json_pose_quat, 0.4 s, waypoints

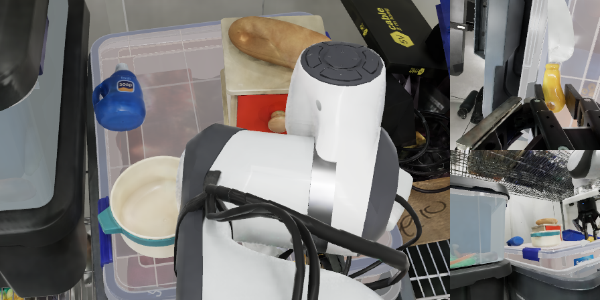R 559 -133 275, 1 -2 -100, 97 23 0, 26. Camera 147 4 1030, 62 -5 -79, -8 -100 0
{"arm": {"position": [0.559, -0.133, 0.275], "rotation": [0.010, 0.621, 0.784, -0.006], "gripper": 0.026}}

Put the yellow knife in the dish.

{"arm": {"position": [0.558, -0.132, 0.341], "rotation": [0.062, 0.617, 0.783, 0.036], "gripper": 0.000}}
